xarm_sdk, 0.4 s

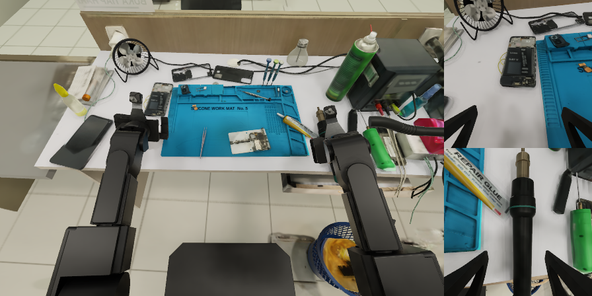R 512 -284 69, 52 -31 -80, 2 -93 37, 66. L 608 268 71, 84 8 -54, 1 -99 -12, 99. Base. Camera 218 26 569, 50 1 -87, 0 -100 -1
right.set_servo_cartesian([511.5, -284.0, 69.3, 155.0, -28.6, 13.6])
right.set_gripper_position(559)
left.set_servo_cartesian([608.4, 268.1, 71.5, -167.0, -56.5, -10.3])
left.set_gripper_position(841)
base.move(0.0, 0.0, 0.0)

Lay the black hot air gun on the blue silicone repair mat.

right.set_servo_cartesian([504.7, -287.4, 67.0, 153.9, -25.8, 13.6])
right.set_gripper_position(525)
left.set_servo_cartesian([608.4, 267.9, 71.4, -167.1, -56.6, -10.2])
base.move(-0.2, 0.0, 0.0)
